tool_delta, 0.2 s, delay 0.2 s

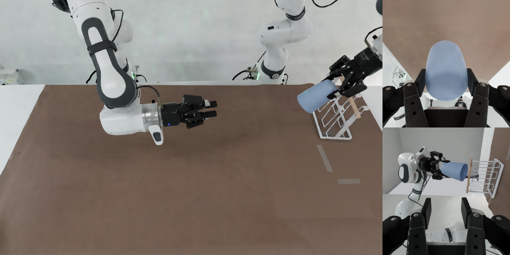R 76 596 515, 99 -6 13, 6 100 1, 44. L 456 579 588, -53 85 -1, -1 -1 -100, 65. Camera 891, 1 80 59, 100 -1 0

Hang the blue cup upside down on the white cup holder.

R499500499500500500501 L562469470501545500460
